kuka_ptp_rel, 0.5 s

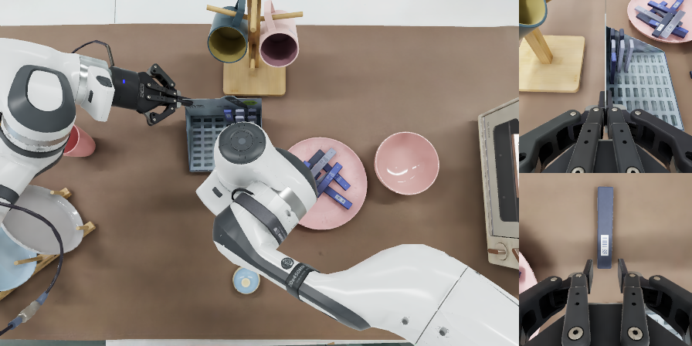R joints 12 34 32 -92 -9 116 -130, 481 40 38, -18 4 -98, 5 100 3, 32. L joints -1 29 -12 -91 -52 117 108, 683 157 131, 1 -77 -63, -100 -1 0, 3. Camera 439 -1 854, 12 0 -99, -1 -100 0

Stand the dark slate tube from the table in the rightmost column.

R: PTP_REL {A1 0.18, A2 1.16, A3 -0.14, A4 -0.04, A5 -0.76, A6 0.78, A7 0.52}
R: GRIP(31.0)
L: GRIP(0.1)
